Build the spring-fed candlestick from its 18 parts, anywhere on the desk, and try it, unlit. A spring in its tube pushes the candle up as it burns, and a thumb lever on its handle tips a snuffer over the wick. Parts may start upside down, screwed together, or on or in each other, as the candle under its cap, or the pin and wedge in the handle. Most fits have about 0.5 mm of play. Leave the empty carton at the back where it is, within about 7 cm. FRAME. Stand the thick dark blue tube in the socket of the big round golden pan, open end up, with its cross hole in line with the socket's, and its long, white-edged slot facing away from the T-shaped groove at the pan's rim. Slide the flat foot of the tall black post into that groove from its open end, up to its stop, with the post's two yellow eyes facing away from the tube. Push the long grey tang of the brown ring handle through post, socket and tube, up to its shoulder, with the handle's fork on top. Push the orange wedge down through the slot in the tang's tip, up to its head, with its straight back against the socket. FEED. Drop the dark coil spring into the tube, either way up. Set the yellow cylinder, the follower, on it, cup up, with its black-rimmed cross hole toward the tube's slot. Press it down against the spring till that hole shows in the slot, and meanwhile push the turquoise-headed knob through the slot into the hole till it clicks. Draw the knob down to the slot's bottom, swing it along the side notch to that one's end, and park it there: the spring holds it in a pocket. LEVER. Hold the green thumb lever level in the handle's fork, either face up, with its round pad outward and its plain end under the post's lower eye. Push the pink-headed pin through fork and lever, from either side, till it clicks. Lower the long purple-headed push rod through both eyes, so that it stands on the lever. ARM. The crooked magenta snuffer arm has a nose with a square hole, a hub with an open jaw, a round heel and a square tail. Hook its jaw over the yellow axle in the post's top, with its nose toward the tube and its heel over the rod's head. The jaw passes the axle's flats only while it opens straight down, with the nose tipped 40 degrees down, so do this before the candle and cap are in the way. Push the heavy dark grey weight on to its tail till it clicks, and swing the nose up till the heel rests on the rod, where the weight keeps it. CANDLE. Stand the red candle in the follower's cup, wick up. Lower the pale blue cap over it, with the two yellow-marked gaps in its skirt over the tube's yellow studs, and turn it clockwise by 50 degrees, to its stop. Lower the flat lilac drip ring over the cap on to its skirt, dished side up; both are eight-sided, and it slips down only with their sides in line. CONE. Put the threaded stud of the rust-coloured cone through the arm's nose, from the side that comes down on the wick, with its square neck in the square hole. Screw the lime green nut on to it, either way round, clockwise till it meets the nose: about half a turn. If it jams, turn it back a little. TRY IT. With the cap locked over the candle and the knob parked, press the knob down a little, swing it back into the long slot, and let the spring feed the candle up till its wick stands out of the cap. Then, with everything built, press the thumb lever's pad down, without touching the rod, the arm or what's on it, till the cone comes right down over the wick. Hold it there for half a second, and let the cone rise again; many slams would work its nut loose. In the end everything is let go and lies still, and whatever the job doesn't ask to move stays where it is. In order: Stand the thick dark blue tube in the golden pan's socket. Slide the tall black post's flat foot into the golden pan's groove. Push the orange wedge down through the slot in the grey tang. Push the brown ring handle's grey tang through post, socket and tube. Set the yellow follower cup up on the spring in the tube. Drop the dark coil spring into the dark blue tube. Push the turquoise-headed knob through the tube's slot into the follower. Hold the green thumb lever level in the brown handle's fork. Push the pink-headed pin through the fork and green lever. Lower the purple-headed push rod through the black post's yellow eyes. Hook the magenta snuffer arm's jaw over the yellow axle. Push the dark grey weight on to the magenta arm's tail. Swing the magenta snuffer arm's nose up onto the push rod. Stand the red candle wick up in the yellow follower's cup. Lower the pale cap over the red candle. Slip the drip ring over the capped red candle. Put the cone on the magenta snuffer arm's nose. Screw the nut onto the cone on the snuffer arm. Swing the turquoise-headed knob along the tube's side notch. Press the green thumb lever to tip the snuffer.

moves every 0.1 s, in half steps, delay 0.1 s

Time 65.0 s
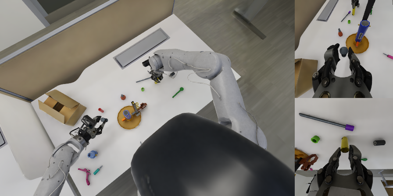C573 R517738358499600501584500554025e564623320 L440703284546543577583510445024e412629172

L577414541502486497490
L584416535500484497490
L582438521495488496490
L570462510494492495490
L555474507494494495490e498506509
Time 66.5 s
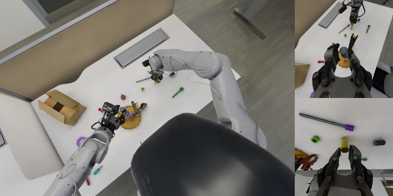C573 R517738358499600501584500554025e564623320 L469686292533549581592501461024e412628175

L508502499
L506502499
hold
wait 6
L501500498497500500490
L501498498496500499490
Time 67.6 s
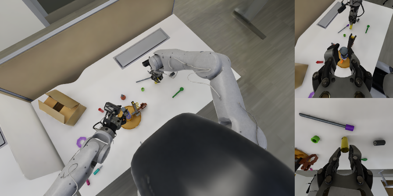C573 R517738358499600501584500554025e564623320 L470687292534550580592500461024e412628176

L500502500
L500510500
L500516500
L498518499
L497518500
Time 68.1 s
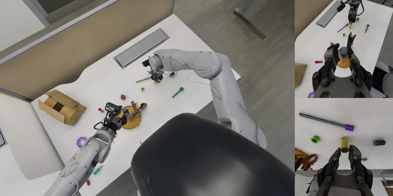C573 R517738358499600501584500554025e564623320 L470689292534550580592500461024e412629177

L496518499
L497520498
L497522498
L497522498
L497522498
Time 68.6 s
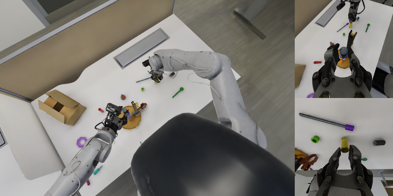C573 R517738358499600501584500554025e564623320 L471692292534549580592500460024e412630178

L497522498
L497518498
L496520499
L496522499
L495524496
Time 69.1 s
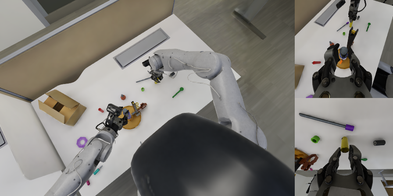C573 R517738358499600501584500554025e564623320 L471695292534549580592500460024e412631179

L495522496
L497522498
L497522498
L495524496
L495524496
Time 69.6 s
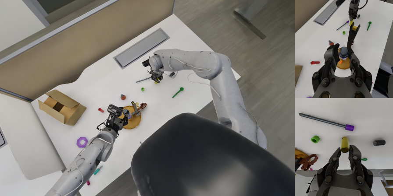C573 R517738358499600501584500554025e564623320 L471698292534549580592500460024e413633179

L495524496
L497524498e501518498
L495526496e501518498
L495522496
L497514498
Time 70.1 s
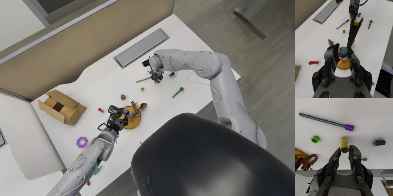C573 R517738358499600501584500554025e564623320 L470702292534549580592500461024e413635180

L496514495
L498504499
L498504499
L498504499
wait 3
L498500499500500500514
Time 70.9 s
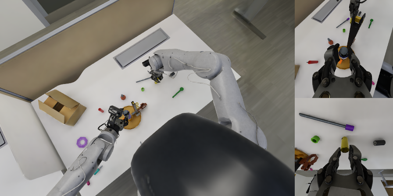C573 R517738358499600501584500554025e564623320 L470703292534550580592500461024e413636180

L498500499500500500512
L500500500500500500509
hold
hold
hold
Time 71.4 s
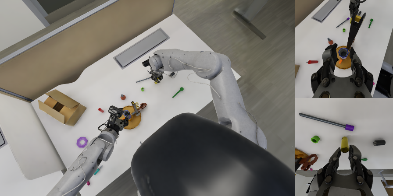C573 R517738358499600501584500554025e564622319 L470704292534550579592500461035e413635178

hold
R494472501 L490486477498498499500
R487442500500496500490 L478474453
R485438504 L479472454
R473442502502496501490 L482486464496492495500
R464442498500494500490 L484494465493488490500
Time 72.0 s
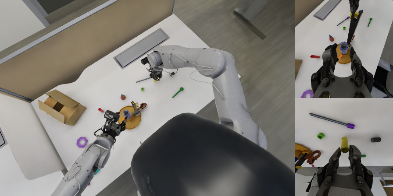C573 R515728357500600501583500556025e564617319 L466700283533551579593497464035e413633170

R456442499502492501490 L482498467493488490500
R451442495502490501490e488484493 L484504471492486487500
R447444490502488501490e486486492 L486510472491482486500
R442444487502490501490 L484512471489482484500
R465464494502494501490 L493506482494490491500
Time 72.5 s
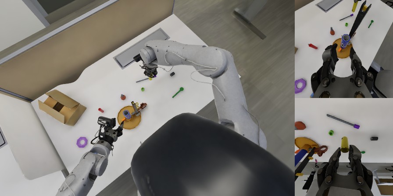C573 R504715355500600501578499563025e560612317 L461701276528554579596483478035e414632161

R464464491503492502490 L492506484494490491500
R459458482502490501490 L490510477492486487500
R445446473502488501490 L483512472491482486500
R464466485502492501490 L492508481494488491500
R466468482502492501490 L493506482494488491500
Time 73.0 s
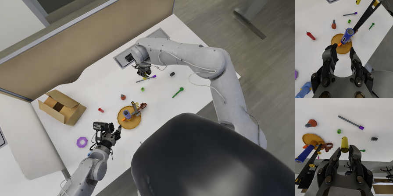C573 R494705351499600502573499568025e556608314 L458704271524556579596473490035e415631156

R462462471500490500490 L490510477491484486500
R448452463502486501490e484486488 L485512474489482484500
R465468476502492501490e492496494 L490506483494490491500
R468474469500492503490 L490506483494490491500
R466470459500488500490 L490510477492486487500
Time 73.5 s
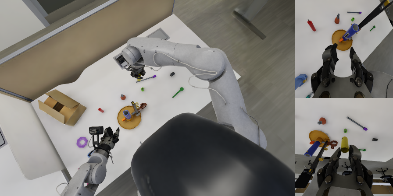C573 R486698344499600503568499573025e552605311 L455706266521559578593462504035e417631151

R455462446500486500490 L486512472491482486500
R471476468502492501490 L492506481493488492500
R476482462502490501490 L490506483493490492500
R474480448500488500490 L488508479492486487500
R464474435500486500490 L485512474489482484500
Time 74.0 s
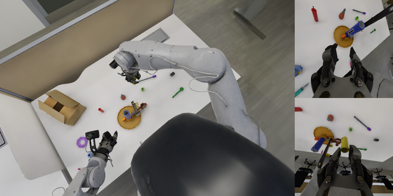C573 R479692333499600503560498580025e549601308 L452708261517563576587454519035e419630147

R477482460502492501490 L492506484494490491500
R482488457502492501490 L492506484494490491500
R481488443500490500490 L490510477492484487500
R473486427500486500490e490492490 L486512472491482486500
R482490454502490501490e495498496 L492508481494490491500
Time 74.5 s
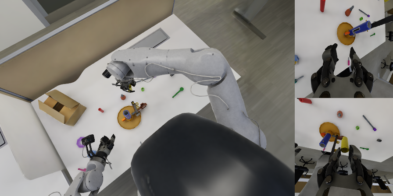C573 R473688320499600504554497584025e547598305 L448711255514567573577446534035e420629143

R487496450499492502490 L490508483494490491500
R487500440500490500490 L487510478490484487500
R484496425500488500490 L483512472488482486500
R489498452500492500490 L492506484494490491500
R493502452500492500490 L492506484494490491500
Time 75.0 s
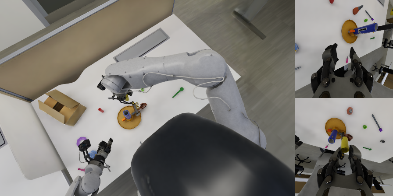C573 R470688306498600504547498588025e545597303 L445713250513570570567442546035e422627140

R493504440502492501490 L487510478492484487500
R492506421500488500490 L480514473491482486500
R495504451500492500490e493506500 L486510482493488492500
R498520463500494500490e491518506 L485510476491484488500
R498538459500494500490 L481514466487478480500
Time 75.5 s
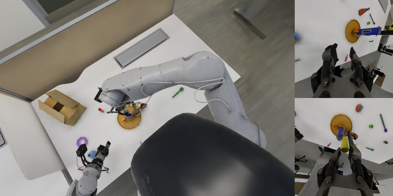C573 R469690295497600505542497591025e542597301 L442716245512573567553439558035e424626136

R501530468 L474520458484474478500
R501512486 L471520458484472478500
L472520457484472478500
L472520457484472478500
L472520457484472478500
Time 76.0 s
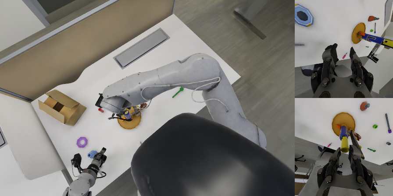C573 R469693290498600505540497592025e541599301 L436721235513580559524440576035e427624132

L473520460484472478500
L471520458484472478500
L471520458484474478500
L471518458484474478500
L473518460486472479500
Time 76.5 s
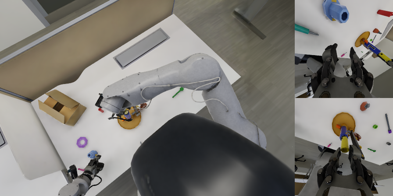C573 R469693290498600505540497592025e541599301 L430726224517585550491451586035e429623130

L473518460486472479500e499490502
L472518457484472478500e496490505
L472520457484474478500
L474522458484474478500
L473520460484472478500
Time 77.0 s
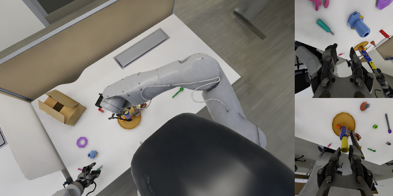C573 R469693290498600505540497592025e541599301 L423731213523587544461467586035e429622130

L474520461484472478500
L476520459484474478500
L476520459484474478500
L484512475491484488500
L487512480493488490500
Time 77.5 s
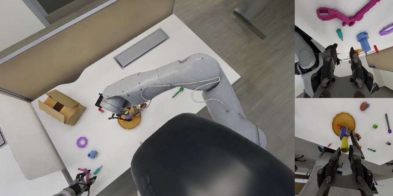C573 R469693290498600505540497592025e541599301 L417735204530588538438487578035e428623131

L488512479491486486500
L485514476490484487500
L491508488496490492500
L498512496498496496500
L503516500497498498500
